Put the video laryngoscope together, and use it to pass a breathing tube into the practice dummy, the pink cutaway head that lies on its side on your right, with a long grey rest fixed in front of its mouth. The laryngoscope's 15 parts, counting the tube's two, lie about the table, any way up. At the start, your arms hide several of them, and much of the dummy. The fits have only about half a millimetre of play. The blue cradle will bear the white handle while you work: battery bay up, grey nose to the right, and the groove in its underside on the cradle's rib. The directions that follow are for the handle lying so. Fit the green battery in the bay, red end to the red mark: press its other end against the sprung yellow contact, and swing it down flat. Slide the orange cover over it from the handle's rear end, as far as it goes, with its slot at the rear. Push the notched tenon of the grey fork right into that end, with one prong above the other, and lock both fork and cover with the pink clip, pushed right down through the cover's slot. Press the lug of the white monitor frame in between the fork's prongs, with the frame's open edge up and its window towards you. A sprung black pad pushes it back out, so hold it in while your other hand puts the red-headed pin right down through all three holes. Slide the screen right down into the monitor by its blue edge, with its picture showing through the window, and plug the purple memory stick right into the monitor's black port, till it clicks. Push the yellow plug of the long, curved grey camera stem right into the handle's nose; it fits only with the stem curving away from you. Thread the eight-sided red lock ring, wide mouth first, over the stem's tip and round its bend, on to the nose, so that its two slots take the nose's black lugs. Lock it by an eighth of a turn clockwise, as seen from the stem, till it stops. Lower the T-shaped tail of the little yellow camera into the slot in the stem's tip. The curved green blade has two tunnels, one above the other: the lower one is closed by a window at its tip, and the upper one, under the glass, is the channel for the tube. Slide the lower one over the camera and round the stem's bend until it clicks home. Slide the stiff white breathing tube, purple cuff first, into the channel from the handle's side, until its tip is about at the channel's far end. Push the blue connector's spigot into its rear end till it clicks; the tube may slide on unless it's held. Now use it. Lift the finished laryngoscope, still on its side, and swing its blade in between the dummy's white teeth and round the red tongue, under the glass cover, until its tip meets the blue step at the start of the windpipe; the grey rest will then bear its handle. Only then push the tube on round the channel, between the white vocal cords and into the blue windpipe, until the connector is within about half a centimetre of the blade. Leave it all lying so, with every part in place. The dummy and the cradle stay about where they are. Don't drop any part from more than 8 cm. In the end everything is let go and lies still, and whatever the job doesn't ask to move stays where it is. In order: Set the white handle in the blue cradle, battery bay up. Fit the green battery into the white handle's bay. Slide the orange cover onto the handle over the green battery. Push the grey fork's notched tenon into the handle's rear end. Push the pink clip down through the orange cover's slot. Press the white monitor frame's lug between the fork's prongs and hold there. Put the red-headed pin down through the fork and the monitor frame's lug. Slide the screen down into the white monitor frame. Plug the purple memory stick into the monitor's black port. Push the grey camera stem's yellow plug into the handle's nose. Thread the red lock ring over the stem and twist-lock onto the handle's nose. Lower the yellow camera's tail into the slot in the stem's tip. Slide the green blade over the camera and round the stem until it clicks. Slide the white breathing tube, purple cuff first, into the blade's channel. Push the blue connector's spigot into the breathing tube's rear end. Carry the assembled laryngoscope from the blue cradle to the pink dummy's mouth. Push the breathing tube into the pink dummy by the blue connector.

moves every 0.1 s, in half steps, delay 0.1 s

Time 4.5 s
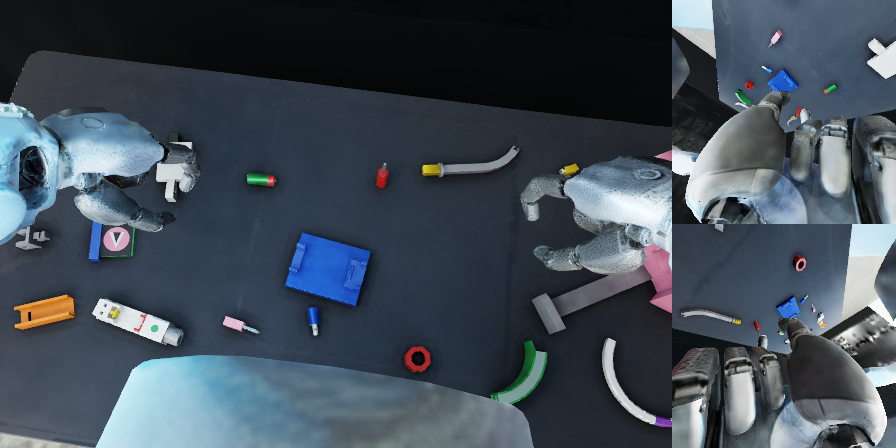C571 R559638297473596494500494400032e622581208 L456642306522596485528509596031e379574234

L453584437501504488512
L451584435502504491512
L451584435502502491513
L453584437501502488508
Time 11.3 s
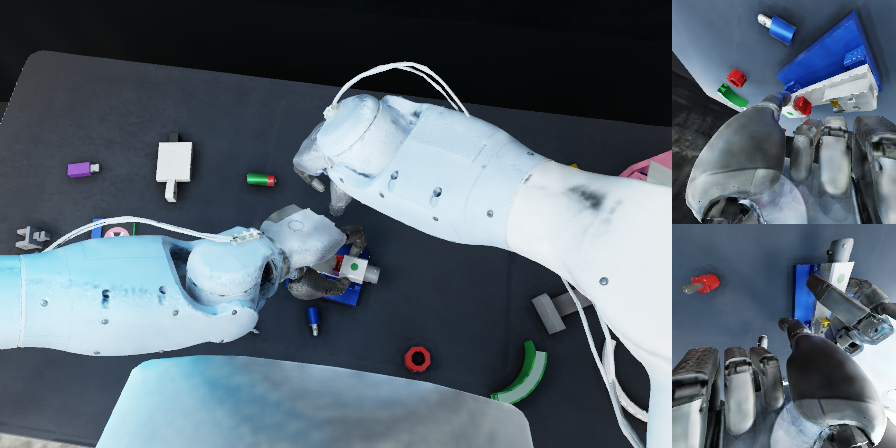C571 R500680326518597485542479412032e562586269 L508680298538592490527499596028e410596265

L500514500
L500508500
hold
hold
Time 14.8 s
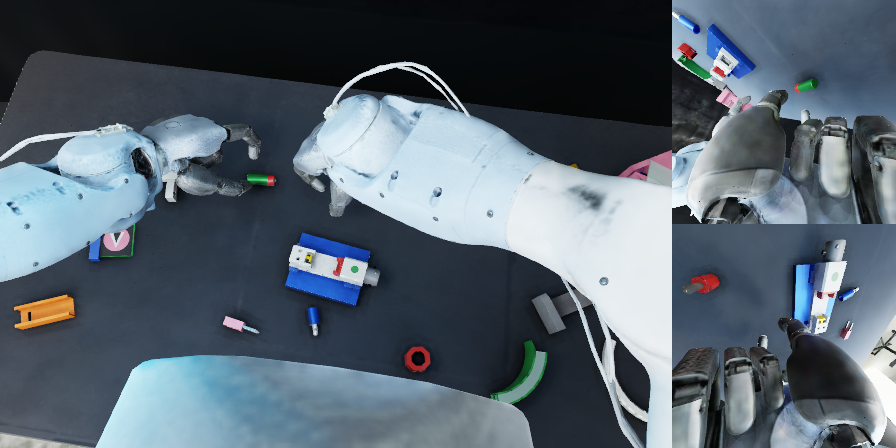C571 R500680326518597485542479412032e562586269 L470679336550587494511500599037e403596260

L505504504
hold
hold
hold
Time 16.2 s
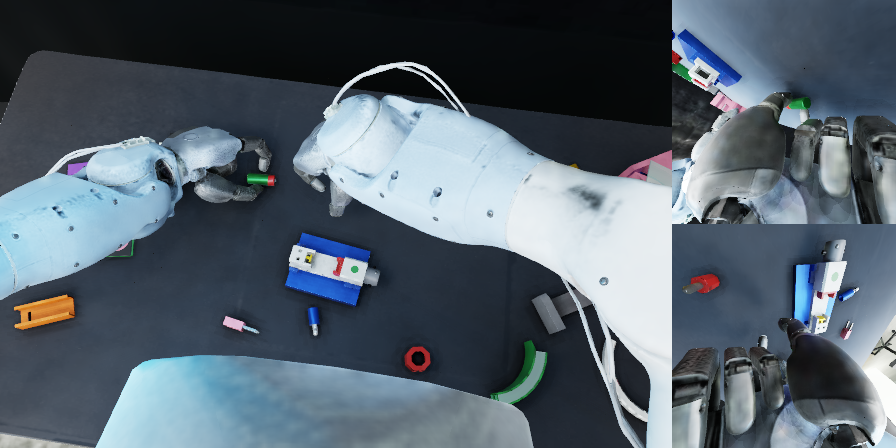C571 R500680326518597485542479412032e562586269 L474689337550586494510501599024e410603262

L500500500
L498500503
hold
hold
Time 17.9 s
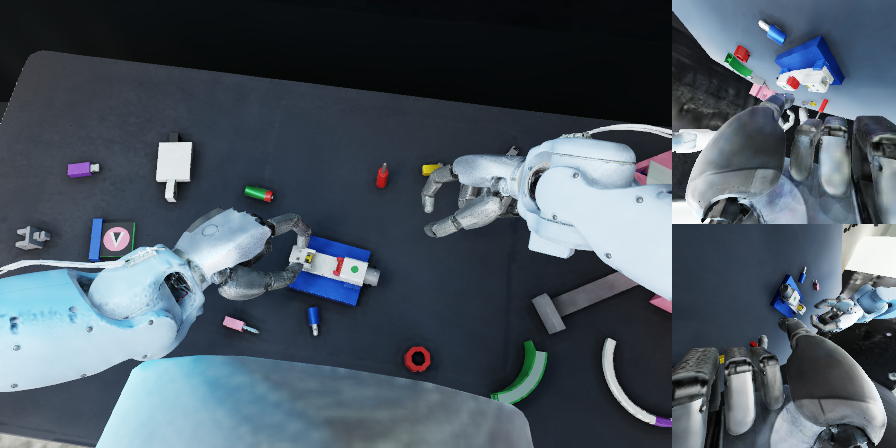C571 R535670312447578467480450416032e604586246 L493672299568573501512487598017e394597252

R431528485463576510500 L535530506503502492500
R412532487465566506500 L518516506
R412532491469558504500e446510552 L506504499
R429524494478542503500e447496550
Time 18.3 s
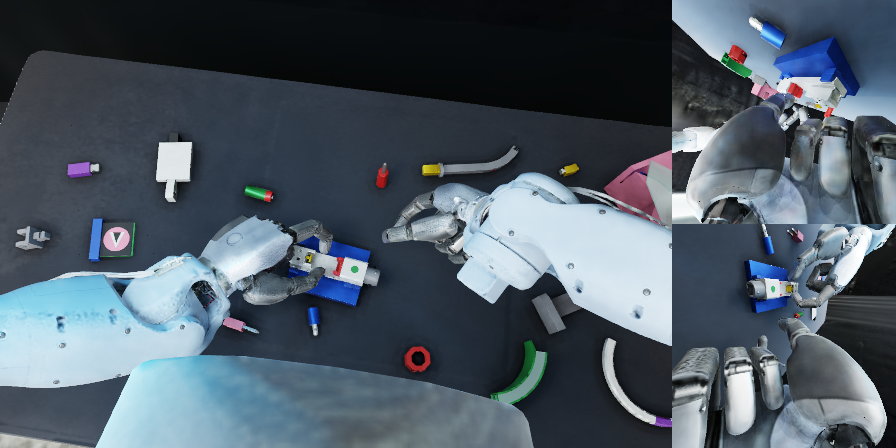C571 R521676309427566482448430452032e602591248 L498677299572570502512485598017e399603255

R450516497484528501500
R476508499493514500500
R491502498e491494508
hold
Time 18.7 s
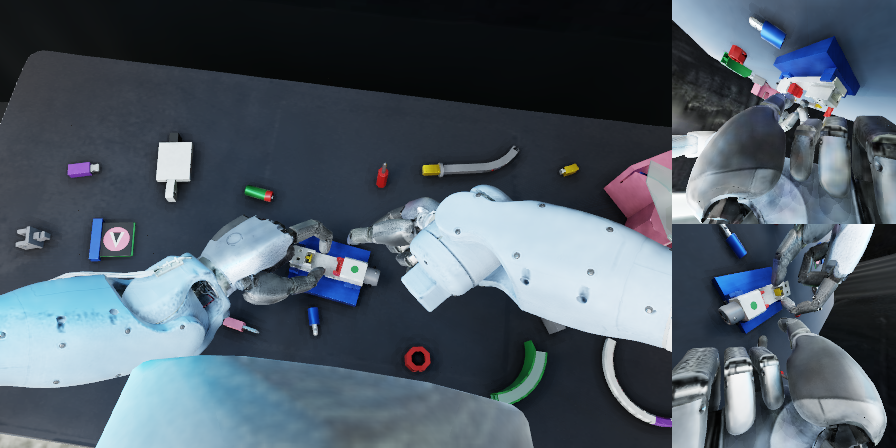C571 R512679308424564490441425469032e595592255 L498677300572570502512485598017e399603255

hold
hold
hold
L483490520499502504500
L467482538497504510500
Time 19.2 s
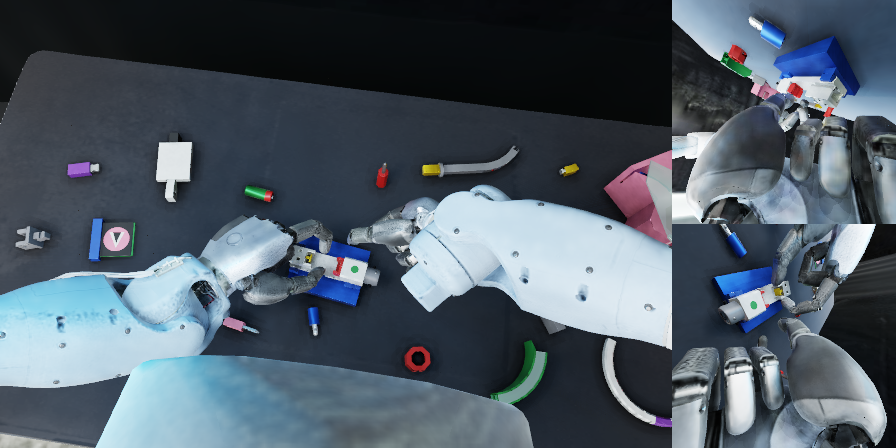C571 R512679308424564490441425469032e594591255 L498677300572570502512485598017e399603255

L446482565495504516507
L431488581493506520507
L424498588493506520514
L425508586492506521511
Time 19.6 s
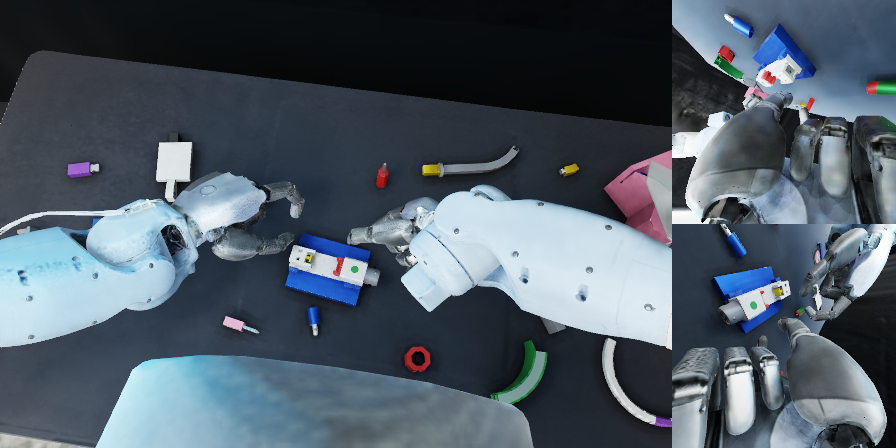C571 R512679308424564490441425469032e594591255 L486674314562578496518491598024e397596256

L437520573493506520507
L449528561494506515500
L466528542494504511500
L477522530497502508500
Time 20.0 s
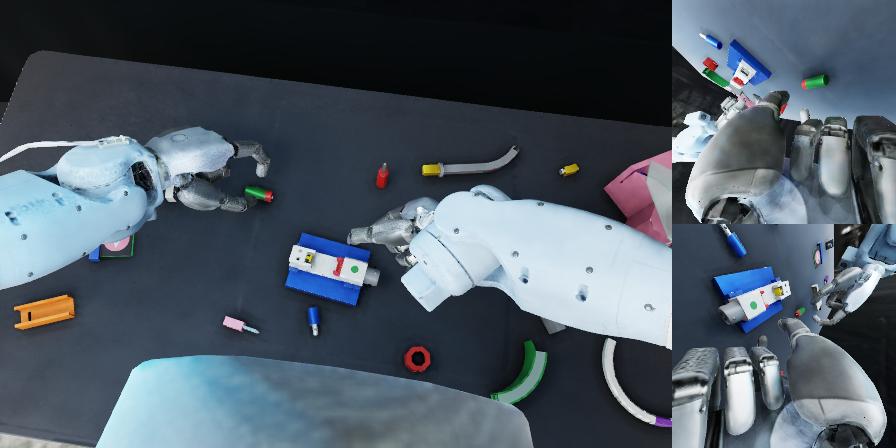C571 R512679308424564490441425469032e594591255 L473678329551585489523499597033e401595260

L489512514
L499504502
hold
hold
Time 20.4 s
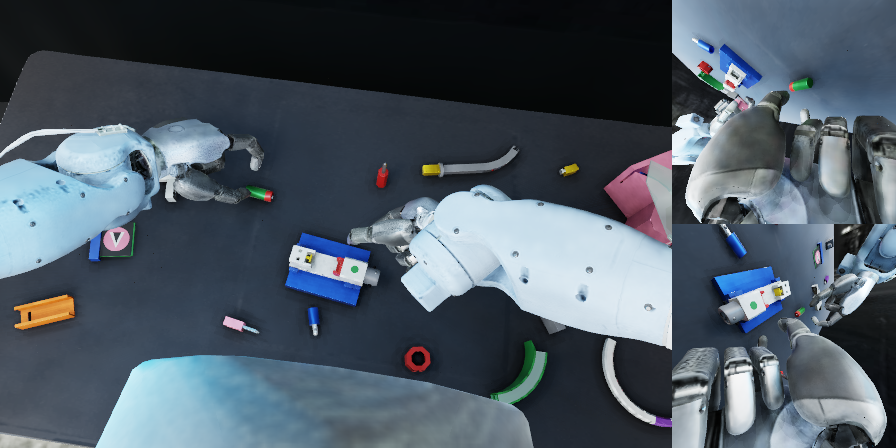C571 R512679308424564490441425469032e594591255 L471680332549586488523500597033e404596261

hold
L502512497500504500500
L506522495
L511534496500506500500
L514542495500508500500
L512536494
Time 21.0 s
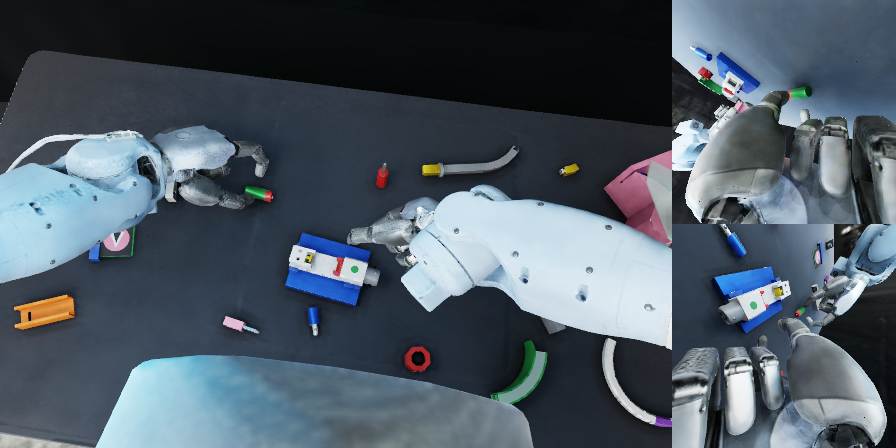C571 R512679308424564490441425469032e594591255 L472685331549586486527500596033e407599262

L509526494
L506514499500500500483
L503506500500500500483
L500504500500500500475
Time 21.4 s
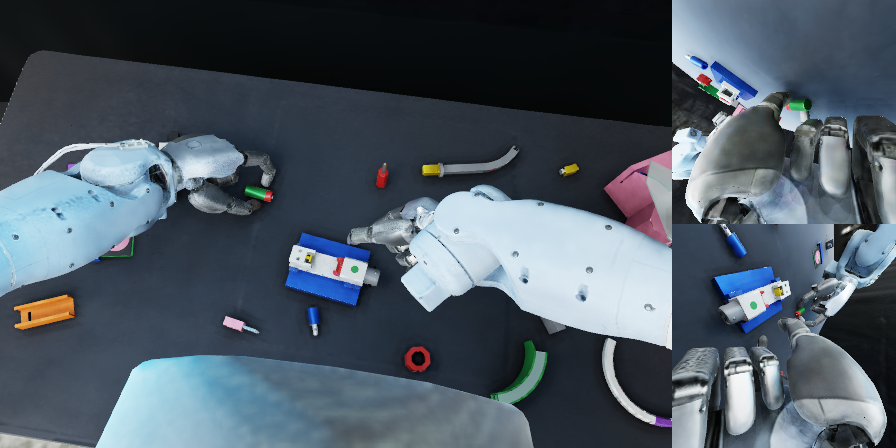C571 R512679308424564490441425469032e594591255 L474690330549586485528500596021e410603263

L496500502500500500485e498504499
L500500497500500500490
L498500499500500500490
L500500500500500500490
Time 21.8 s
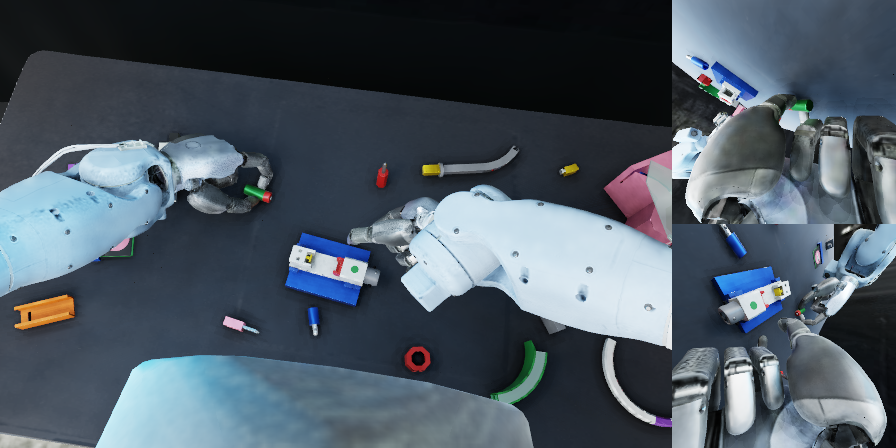C571 R512679308424564490441425469032e594591255 L473690330549586485528500596013e410603262

L500490500
L500480500
L499470502
L497466500
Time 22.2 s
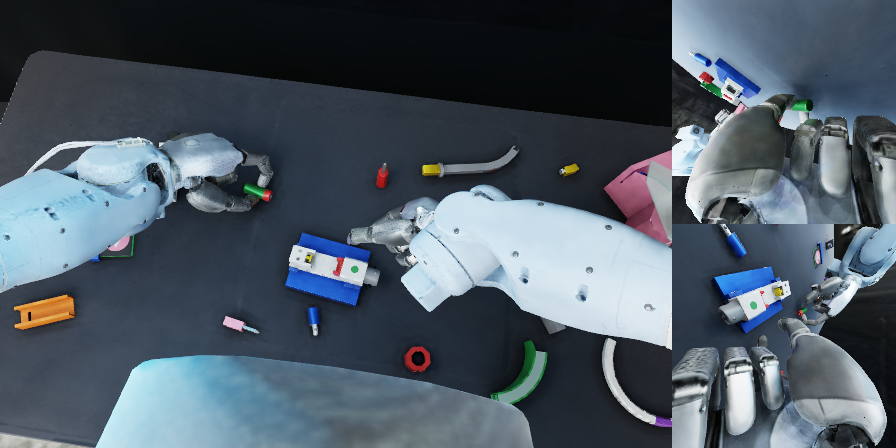C571 R512679308424564490441425469032e594591255 L474687330549586485528500596013e408601262

L496472502
L496482502
L499492502
hold
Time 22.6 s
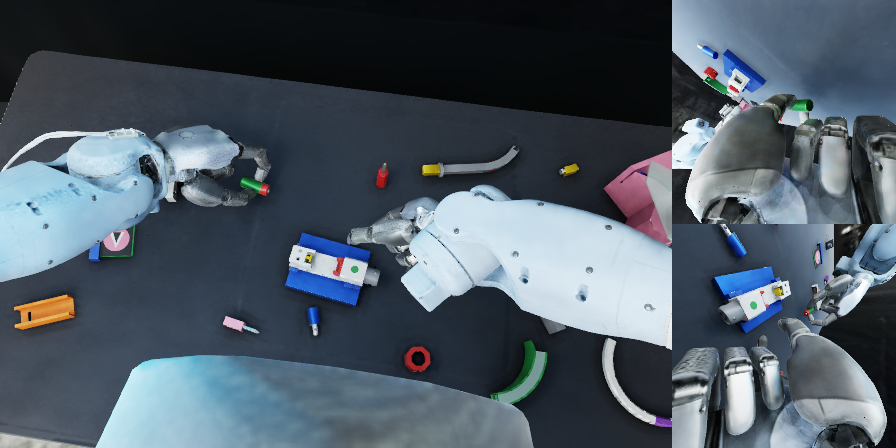C571 R512679308424564490441425469032e594591255 L473682330549586485528500596013e406598262

hold
hold
R502484521505488496500 L516484482498498496490
R503468540513476492500 L533468462499496492490
R501456558521460486500 L553462440496494485490
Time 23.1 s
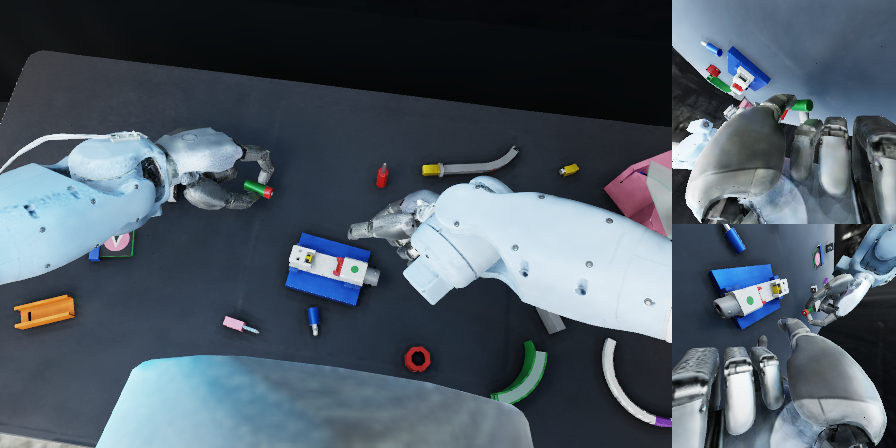C571 R512676311426566487442428463032e592588257 L476680327551585485528501596013e404597261

R500450570526450482500e448430533 L566464422494492481490
R495464566526448479500e435430536 L573474413494490478490
R493482555525448476500 L575480411494490478490
R490508527522448474500 L565492424494492481490
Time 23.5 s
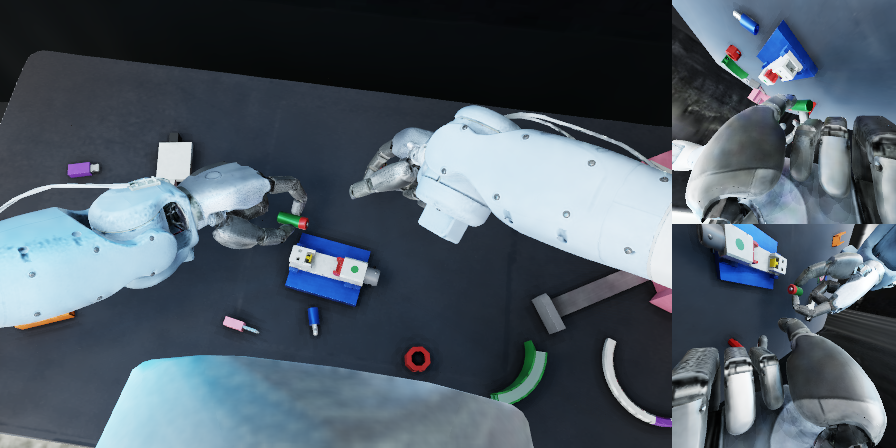C571 R512668325443579477452445432032e583578262 L491673311563576486522500598013e398596257

R489526512519450472500 L555498437496494485490
R489542492516456472500e441486518 L532516461497496490490
R490548477514460475500e446488515 L514528485
R493538480509470482500 L504520495
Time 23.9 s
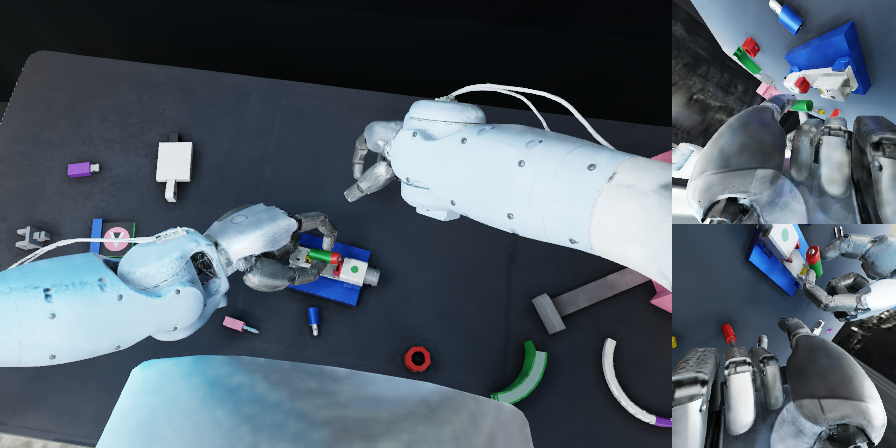C571 R510674326469591473471464412032e572575267 L500674300571570487518501598013e399600256

R496528485507480488500 L502504497
R499514492503490492500
R500504497
hold
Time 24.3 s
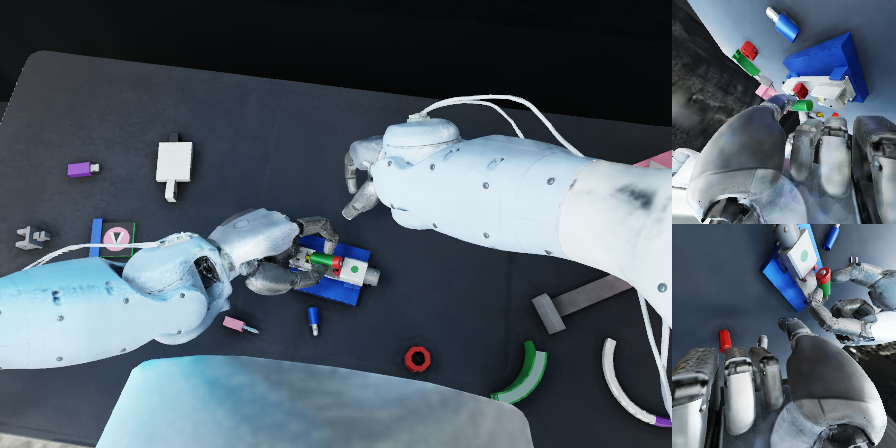C571 R509679324480594473480469407032e567575268 L500676299571569487518501598013e400601256

hold
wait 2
L500510503
L502520504503500502490
L499518502
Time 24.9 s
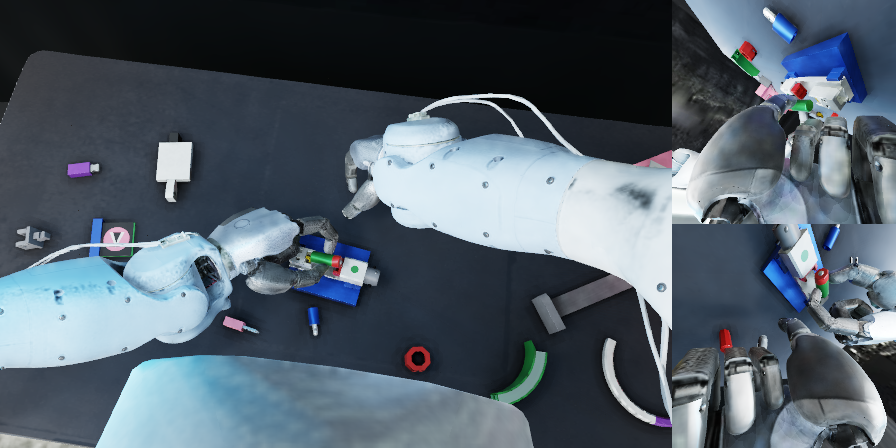C571 R509679324480594473480469407032e567575268 L500677300571570487518500598013e400602256

L494510501
L493506502500500503490
L493506502502500507490
L496508502504500515490
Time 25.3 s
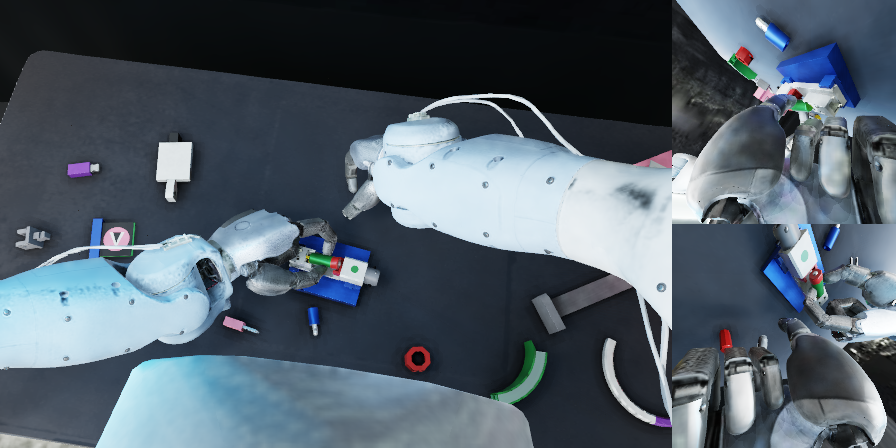C571 R509679324480594473480469407032e567575268 L499679300569571488518499598013e401602257

L497512500504500518490
L500510500506500519490
L500510500506500519490
L502506501506500519490
